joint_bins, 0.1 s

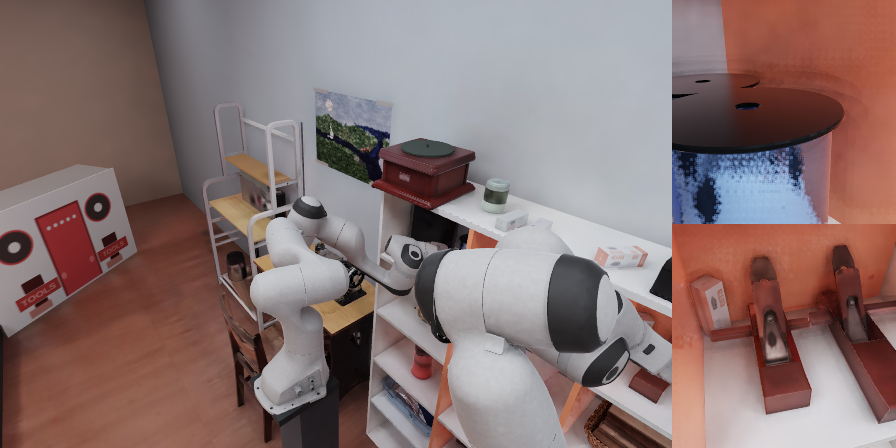R joints -38 -26 51 -163 24 188 53, 468 -291 216, 69 -19 -70, -26 -97 0, 55. L joints -109 -86 110 -124 12 193 128, 665 271 56, 72 -63 -30, -66 -75 -1, 76. Camera -411 -365 842, 54 70 -47, 79 -61 0

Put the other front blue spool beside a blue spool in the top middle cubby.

128 128 128 128 128 128 128 179 126 128 128 131 127 127 127 255
